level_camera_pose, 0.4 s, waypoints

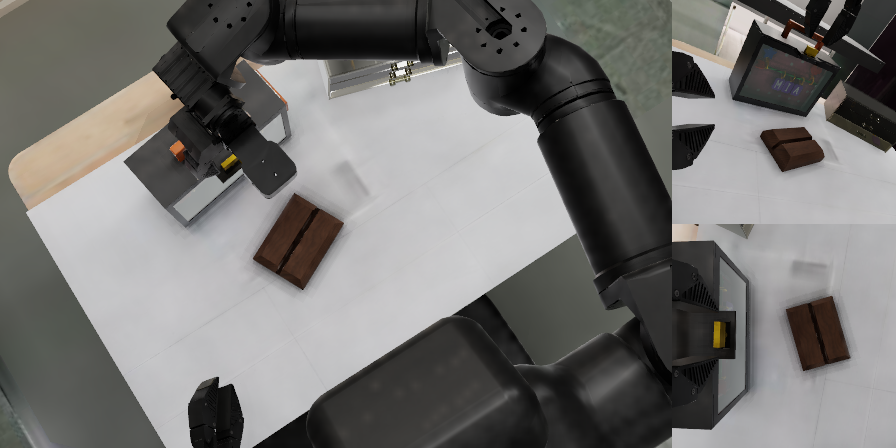R -146 1127 279, 0 100 1, -74 1 -67, 43. L -161 1207 -34, -4 45 89, 57 74 -34, 25. Camera 1338, 0 99 16, 100 0 0
R463782320500600501426501433043 L460802241496545589557574466025

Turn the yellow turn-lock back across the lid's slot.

R464787319500600500426500433038 L460802242496544589557575466025
